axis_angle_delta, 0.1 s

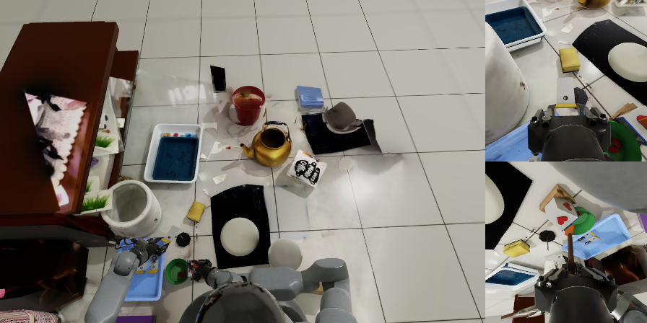R 300 218 226, 42 61 -67, -74 66 13, 12. L 422 359 121, 49 -28 -83, -50 -87 0, 43. Camera 66 -1 1542, 48 -2 -88, -4 -100 0

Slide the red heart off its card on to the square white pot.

right position: 0.0 0.0 0.0; gripper: 0.0
left position: 0.7 -3.1 -0.1; rotation: -0.75 -0.62 -0.23 0.5; gripper: 3.3
